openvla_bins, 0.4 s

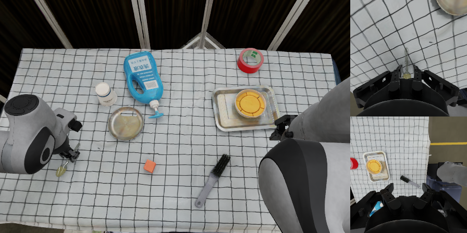R 234 95 523, 1 38 92, -4 92 -38, 85. L -374 138 792, -9 51 86, 91 39 -14, 32. Camera 827, 1 -37 -93

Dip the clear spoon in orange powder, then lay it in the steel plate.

128 128 128 128 128 128 255 128 128 129 128 128 128 95
